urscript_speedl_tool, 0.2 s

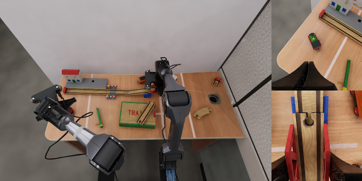R 144 856 511, 4 100 0, 2 0 100, 49. L -348 702 312, -26 88 39, 83 0 55, 1. Camera 921, 0 86 50, 100 0 0

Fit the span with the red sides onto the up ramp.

speedl(in_tool([0.000, 0.001, -0.002, 0.00, 0.00, 0.00]), a=5) # right
rq_move(163) # right
speedl(in_tool([0.000, 0.000, 0.000, 0.00, 0.00, 0.00]), a=5) # left
rq_move(252) # left
